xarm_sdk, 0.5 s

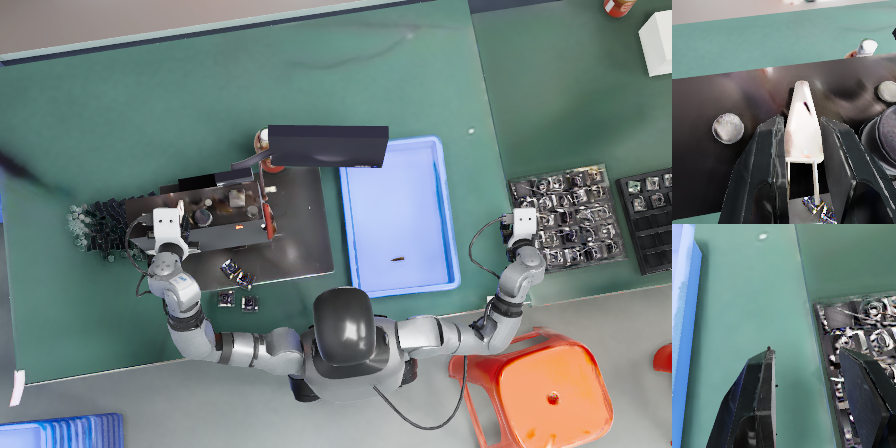R 240 -408 149, 76 -6 -65, -8 -100 0, 35. L 299 305 377, 79 -13 -60, -15 -99 2, 19. Camera -73 42 2013, 19 -3 -98, -14 -99 0
right.set_servo_cartesian([240.4, -408.4, 149.2, -179.8, -49.8, -4.9])
right.set_gripper_position(371)
left.set_servo_cartesian([299.3, 305.4, 377.1, 178.6, -53.2, -7.2])
left.set_gripper_position(203)

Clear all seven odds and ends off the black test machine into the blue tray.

right.set_gripper_position(385)
left.set_servo_cartesian([300.2, 304.2, 415.2, 179.3, -56.1, -8.1])
left.set_gripper_position(0)
